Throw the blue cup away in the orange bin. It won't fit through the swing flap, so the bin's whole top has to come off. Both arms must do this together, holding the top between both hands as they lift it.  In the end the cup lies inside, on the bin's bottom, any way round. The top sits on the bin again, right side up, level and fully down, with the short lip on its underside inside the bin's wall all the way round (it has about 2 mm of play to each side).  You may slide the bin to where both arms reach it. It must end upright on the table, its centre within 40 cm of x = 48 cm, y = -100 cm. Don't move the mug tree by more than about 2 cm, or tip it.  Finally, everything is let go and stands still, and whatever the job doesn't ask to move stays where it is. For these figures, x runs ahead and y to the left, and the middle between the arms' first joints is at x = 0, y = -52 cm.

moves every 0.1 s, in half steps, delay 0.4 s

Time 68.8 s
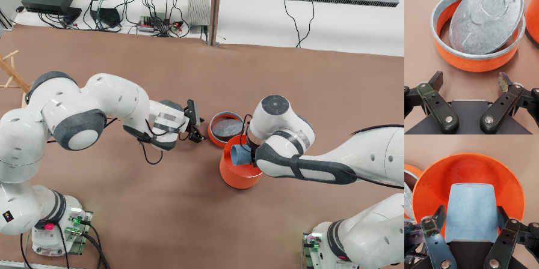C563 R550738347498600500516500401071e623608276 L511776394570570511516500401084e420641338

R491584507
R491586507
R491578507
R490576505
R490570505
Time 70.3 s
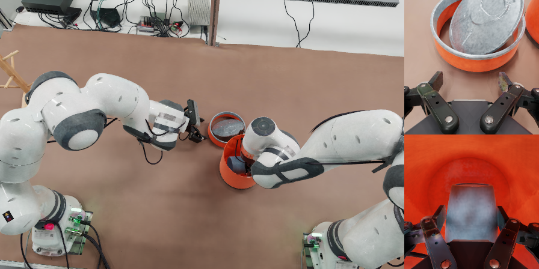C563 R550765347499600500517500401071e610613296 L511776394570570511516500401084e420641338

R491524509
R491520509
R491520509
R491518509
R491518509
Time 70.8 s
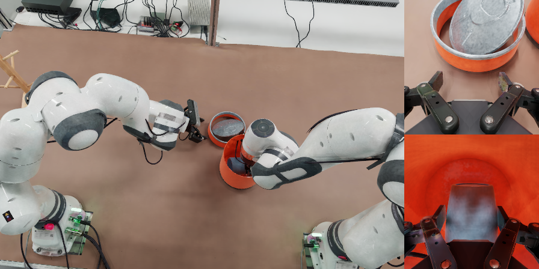C563 R550768347499600500516500401071e609614298 L511776394570570511516500401084e420641338

R493514507
R494510505
R496504502
hold
R500494498
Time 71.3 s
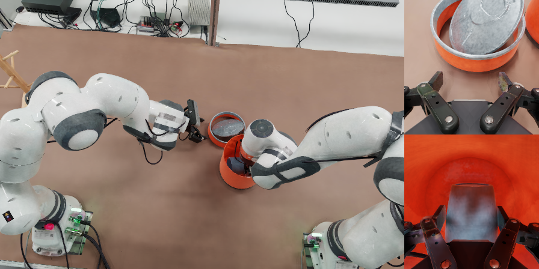C563 R550769348500600500516500401071e608615299 L511776394570570511516500401084e420641338

R502494498
R502494498
R502494498
R502494498
R502494498
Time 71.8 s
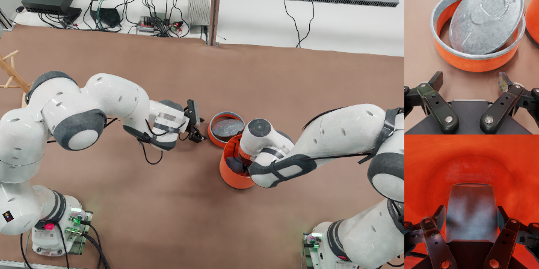C563 R549771349500600500516500401071e606616301 L511776394570570511516500401084e420641338

R502494498
R502494498
R502494498500500500514
R504494498500500500513
R504496496500500498513
R504498496500500498507
R505500493
R507502493
R508502495
R506502497
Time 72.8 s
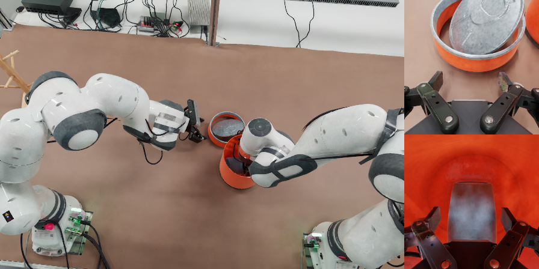C563 R548770349499600500516500401084e607616301 L511776394570570511516500401084e420641338

hold
hold
hold
R500460500
R500422500
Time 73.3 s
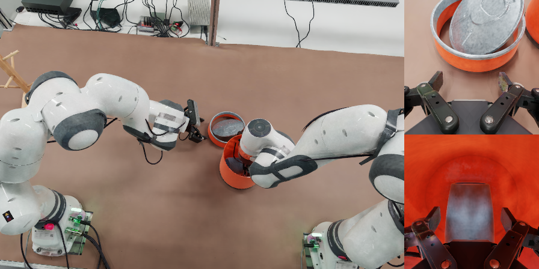C563 R549770348500600500516500401084e607615300 L511776394570570511516500401084e420641338

R498386500
R494364497
R491356493498496504500
R489360491499496506500
R487364491497494506500
R483368494497494506500
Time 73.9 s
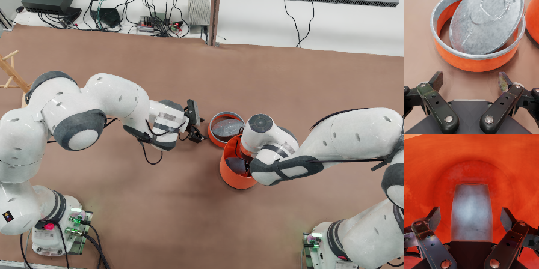C563 R550758350502600501514500401084e613612292 L511776394570570511516500401084e420641338

R488380517495494511500
R492392541494494517500
R502432568492494521500
R512468589490496525500
R517496601490496527500
